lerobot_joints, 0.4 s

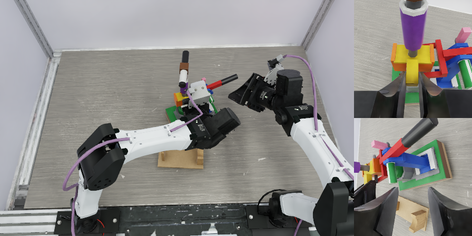R joints 5 68 50 -14 -24 34, 336 -186 207, 73 49 -47, 7 -75 -65, 41. L joints -66 113 89 -31 -77 -54, 324 -26 193, 94 28 -19, 28 -96 0, 16. Camera -182 16 959, 51 -1 -86, -3 -100 -1
{"right_j1.pos": 5.3, "right_j2.pos": 67.9, "right_j3.pos": 50.1, "right_j4.pos": -13.5, "right_j5.pos": -24.3, "right_j6.pos": 33.6, "right_grip.pos": 47, "left_j1.pos": -66.1, "left_j2.pos": 112.8, "left_j3.pos": 89.2, "left_j4.pos": -31.0, "left_j5.pos": -76.9, "left_j6.pos": -54.0, "left_grip.pos": 18}

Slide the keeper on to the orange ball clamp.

{"right_j1.pos": 5.3, "right_j2.pos": 67.9, "right_j3.pos": 50.1, "right_j4.pos": -13.5, "right_j5.pos": -24.3, "right_j6.pos": 33.6, "right_grip.pos": 47, "left_j1.pos": -65.3, "left_j2.pos": 113.2, "left_j3.pos": 90.5, "left_j4.pos": -31.7, "left_j5.pos": -75.7, "left_j6.pos": -53.6, "left_grip.pos": 0}
